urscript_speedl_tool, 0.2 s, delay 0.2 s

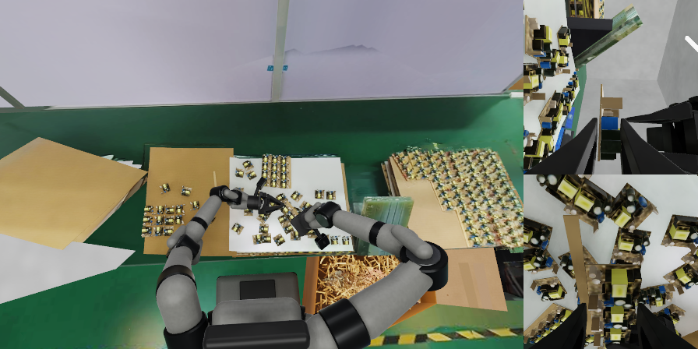R 156 1043 266, -16 97 20, -80 -1 -60, 34. L 90 1077 341, 99 -2 -11, -2 -100 2, 16. Camera 1163, 1 91 40, 100 -1 0

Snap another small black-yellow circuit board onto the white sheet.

speedl(in_tool([0.000, 0.000, 0.000, 0.00, 0.00, 0.00]), a=5) # right
rq_move(154) # right
speedl(in_tool([0.000, 0.000, 0.000, 0.00, 0.00, 0.00]), a=5) # left
rq_move(255) # left
